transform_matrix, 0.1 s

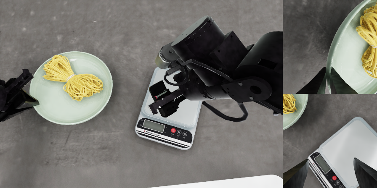R 253 -74 163, 37 32 -87, 47 -88 -13, 61. L 284 236 90, 21 -45 -87, 33 -80 50, 6. Camera 38 8 612, 43 -4 -90, -10 -100 0
right matrix: 0.804 0.467 0.369 0.253 0.360 -0.875 0.323 -0.074 0.474 -0.126 -0.871 0.163; gripper: 0.061
left matrix: 0.920 0.331 0.211 0.284 0.392 -0.800 -0.455 0.236 0.018 0.501 -0.865 0.090; gripper: 0.006

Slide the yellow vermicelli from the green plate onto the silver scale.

right matrix: 0.798 0.463 0.386 0.268 0.301 -0.861 0.410 -0.046 0.522 -0.211 -0.827 0.163; gripper: 0.055
left matrix: 0.972 0.197 0.125 0.290 0.233 -0.858 -0.457 0.215 0.017 0.474 -0.881 0.110; gripper: 0.000
